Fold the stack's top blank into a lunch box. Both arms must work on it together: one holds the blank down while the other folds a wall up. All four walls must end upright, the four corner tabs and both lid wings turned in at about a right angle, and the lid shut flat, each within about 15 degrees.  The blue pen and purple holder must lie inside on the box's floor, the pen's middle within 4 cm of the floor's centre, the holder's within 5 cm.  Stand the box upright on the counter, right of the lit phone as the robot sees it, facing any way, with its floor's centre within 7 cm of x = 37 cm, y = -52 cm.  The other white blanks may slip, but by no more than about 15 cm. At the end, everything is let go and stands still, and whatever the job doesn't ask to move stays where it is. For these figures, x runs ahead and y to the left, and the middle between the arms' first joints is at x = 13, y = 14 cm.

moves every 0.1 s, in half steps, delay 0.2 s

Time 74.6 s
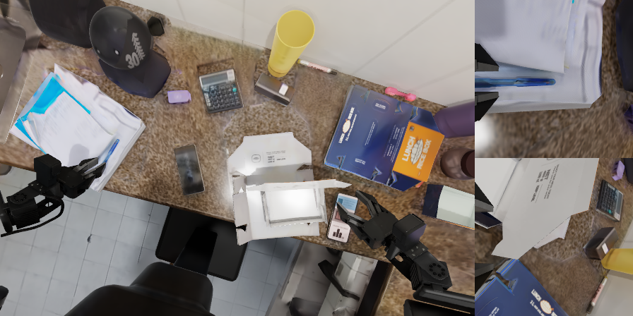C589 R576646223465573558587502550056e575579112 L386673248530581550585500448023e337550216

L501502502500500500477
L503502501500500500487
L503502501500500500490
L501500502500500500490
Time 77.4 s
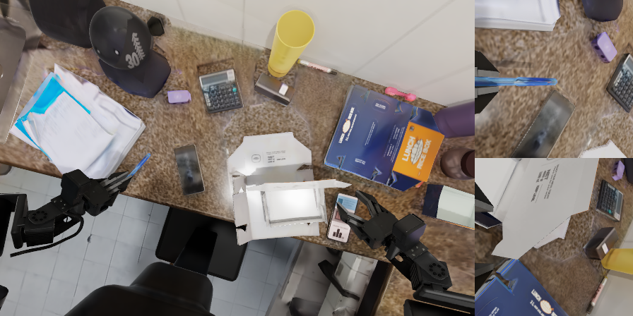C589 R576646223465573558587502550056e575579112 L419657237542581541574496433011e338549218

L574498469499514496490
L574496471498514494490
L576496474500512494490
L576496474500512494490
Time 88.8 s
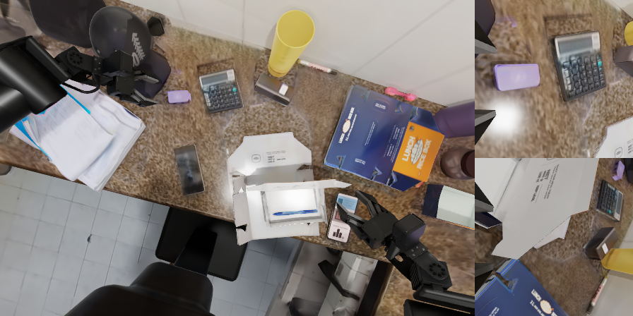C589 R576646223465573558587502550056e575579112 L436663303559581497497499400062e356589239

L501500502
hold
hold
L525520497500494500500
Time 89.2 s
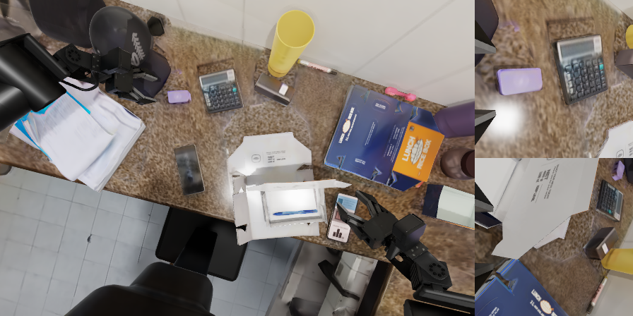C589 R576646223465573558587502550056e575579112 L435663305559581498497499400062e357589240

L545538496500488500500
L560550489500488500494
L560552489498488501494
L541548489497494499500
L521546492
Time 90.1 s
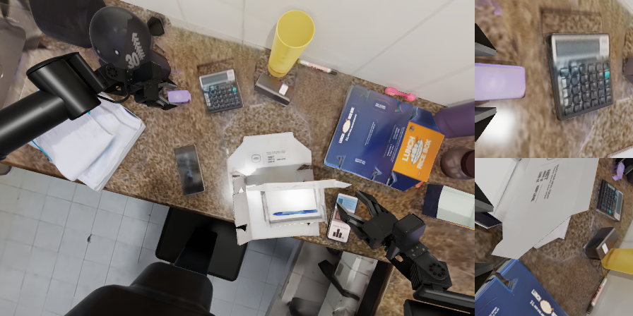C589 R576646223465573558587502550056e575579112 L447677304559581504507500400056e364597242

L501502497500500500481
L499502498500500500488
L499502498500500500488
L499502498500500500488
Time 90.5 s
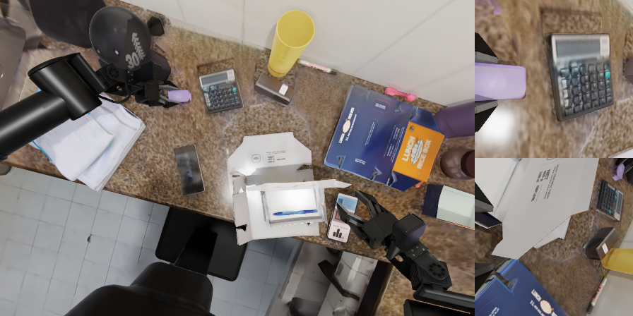C589 R576646223465573558587502550056e575579112 L447677304559581504507500400041e365598242

L499490498
L499478498
L501442502
L500412506
L502432510
L501470508
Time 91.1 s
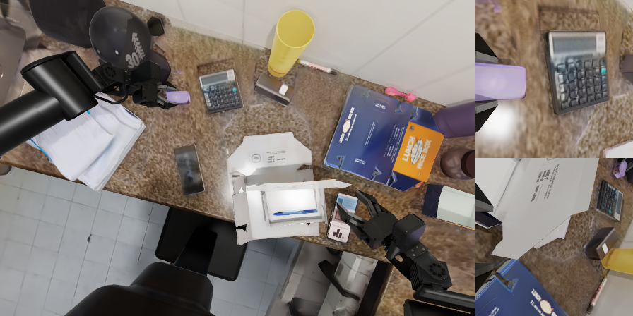C589 R576646223465573558587502550056e575579112 L447672303558581503507499400041e363596242

L499496503
L499496503
hold
hold
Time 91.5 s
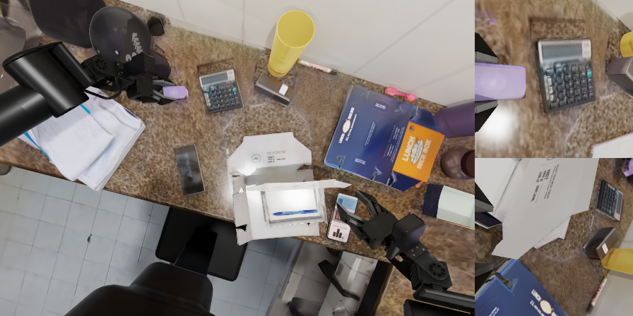C589 R576646223465573558587502550056e575579112 L447666304559581504507500400041e361593242

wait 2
L521486482
L542474463
L553466453
L534478471
L529486464
L530490448499498498490
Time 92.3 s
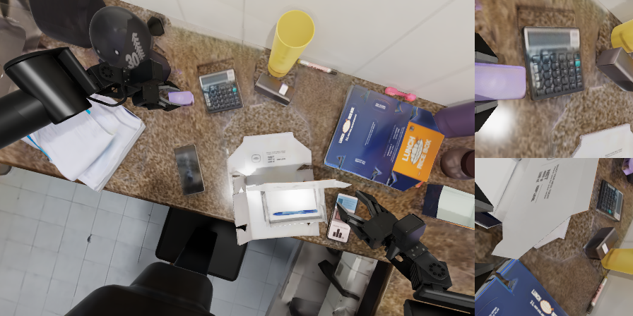C589 R576646223465573558587502550056e575579112 L454661297558581504507500400041e361592242

L537488433
L521494458
L518498455501502497490
L522500443
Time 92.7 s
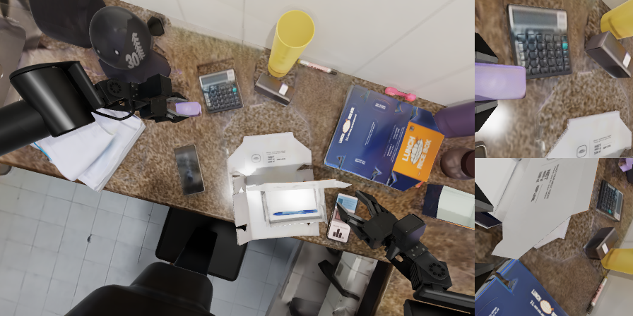C589 R576646223465573558587502550056e575579112 L460659288559580504508500400041e360593241

L526502425
L516500451
L517500453499500498490
L522500443
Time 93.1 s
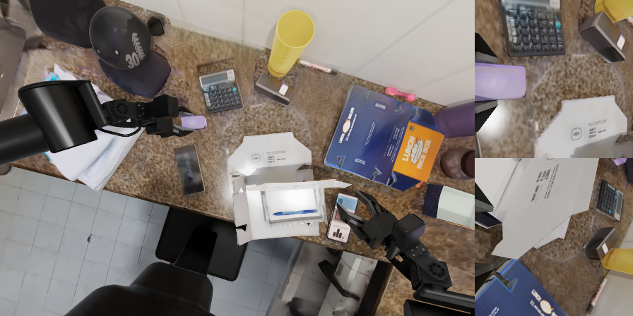C589 R576646223465573558587502550056e575579112 L463659278560580505508501400041e359594239

L526500425497500497490
L518500451e502522487
L517500453e503524486
L523500440
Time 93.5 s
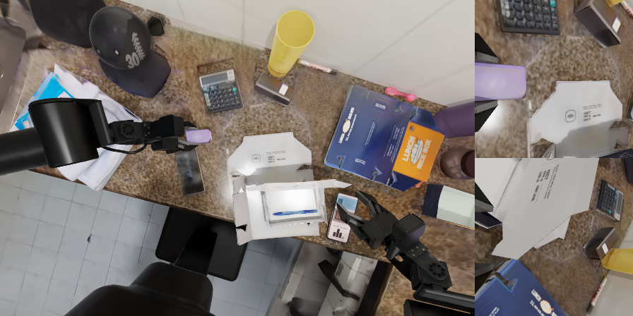C589 R576646223465573558587502550056e575579112 L468658267561579505509500400041e359597238

L529500423499502496490
L518500451
L517500449
L521500441
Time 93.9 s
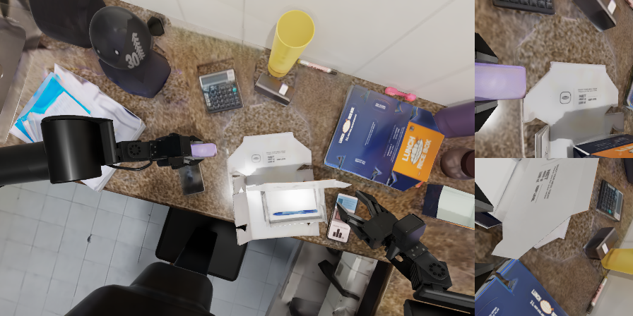C589 R576646223465573558587502550056e575579112 L472658256562578505509500400041e361601235

L529498423499502496490
L519498453
L518500451
L523500440
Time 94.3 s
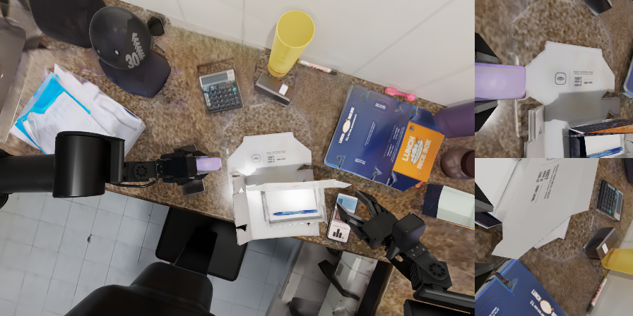C589 R576646223465573558587502550056e575579112 L475658245563578505509500400041e363606233

L531498421499500496490
L519498448
L518502444
L522502439
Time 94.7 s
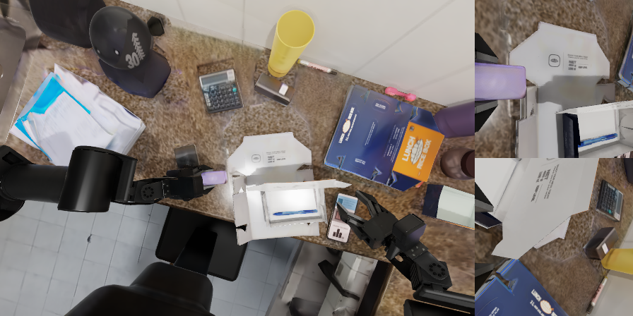C589 R576646223465573558587502550056e575579112 L480658235564577506510500400041e367612231

L530498419
L519498446
L521498447496502495490
L527500441
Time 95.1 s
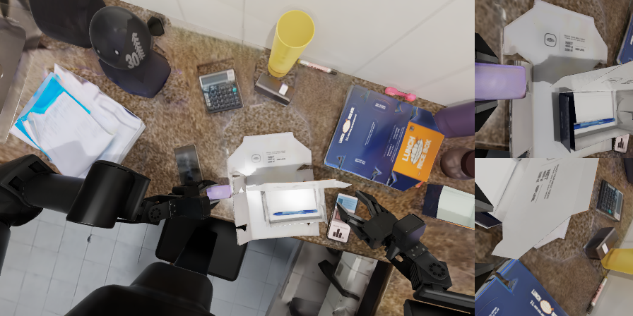C589 R576646223465573558587502550056e575579112 L483658224563577506510500400041e372618227

L535500421
L523498447
L537498461497500497490e538516499
L553500466e556520503
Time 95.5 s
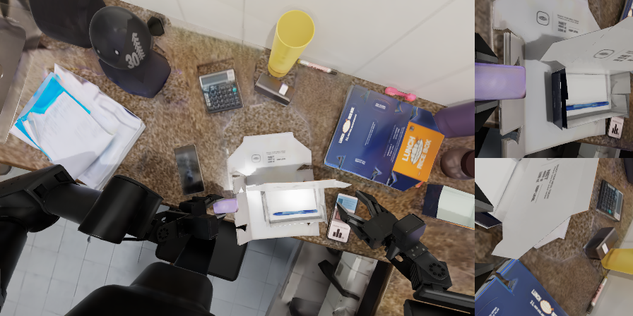C589 R576646223465573558587502550056e575579112 L488658214565576506510500400041e379624223

L567496456501502496490
L574496475
L576498491
L577496502
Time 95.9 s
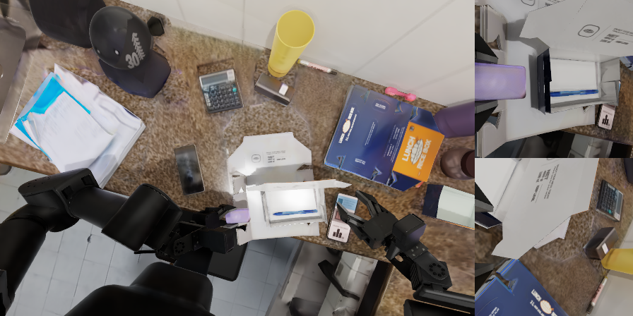C589 R576646223465573558587502550056e575579112 L498658207566575506510499401041e389629222

L549496499e544492527
L549496501499500498490e540486534
L562498511
L577496512501500496490
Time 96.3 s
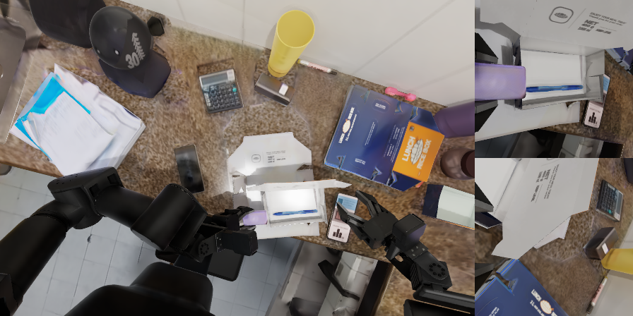C589 R576646223465573558587502550056e575579112 L510657206567574505510498401041e401630223

L551496505
L547498506
L562500505e554482521
L571498508501498497490e560478523
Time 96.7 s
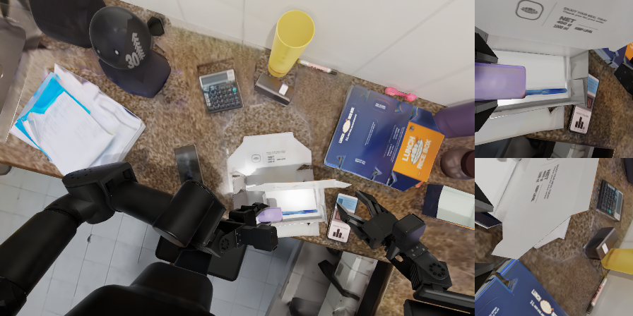C589 R576646223465573558587502550056e575579112 L521657209568573506510499401041e411629226

L564518513
L560536512
L541532506
L525540504
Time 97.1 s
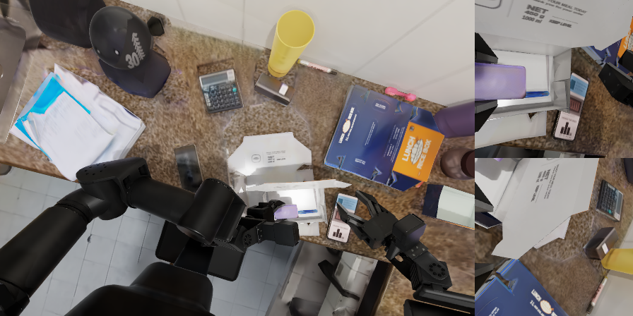C589 R576646223465573558587502550056e575579112 L535659211568573507511498401041e421625229

L517556506
L508556504
L503542503
L503522501500500500514e501494508
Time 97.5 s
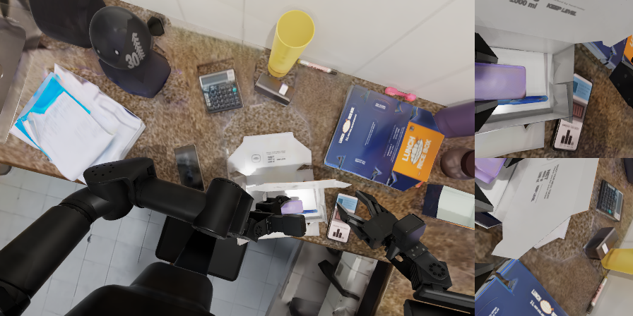C589 R576646223465573558587502550056e575579112 L540668212569572507511499401041e424625229

L500510500500500500506e501494508
hold
hold
hold
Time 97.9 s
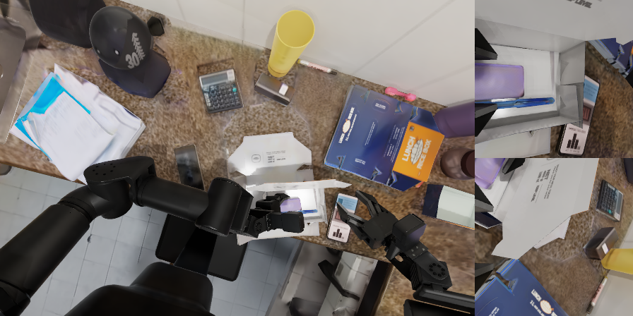C589 R576646223465573558587502550056e575579112 L541672212569573506511498401048e424624230

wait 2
L491466499
L484430497
L481410494
L476412492
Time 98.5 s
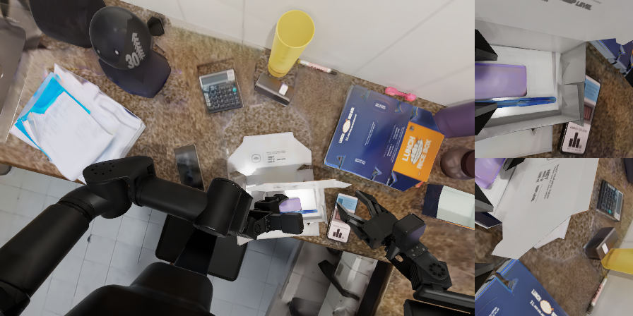C589 R576646223465573558587502550056e575579112 L539669212568573506511499401046e424624230

L485448495
L497482499
hold
hold
